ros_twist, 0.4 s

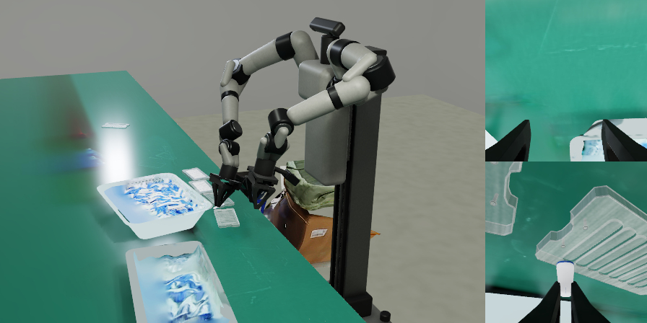R 383 10 39, 39 19 -90, -45 89 0, 7. L 357 294 160, 26 -1 -97, 7 100 1, 47. Camera 885 1717 839, -31 -89 -34, -95 33 0

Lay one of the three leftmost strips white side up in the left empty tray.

right_twist: {linear: {x: -0.027, y: 0.057, z: -0.001}, angular: {x: 0.00, y: -0.01, z: -0.21}}
right_gripper: {position: 0.002}
left_twist: {linear: {x: 0.000, y: 0.000, z: 0.000}, angular: {x: 0.00, y: 0.00, z: 0.00}}
left_gripper: {position: 0.048}
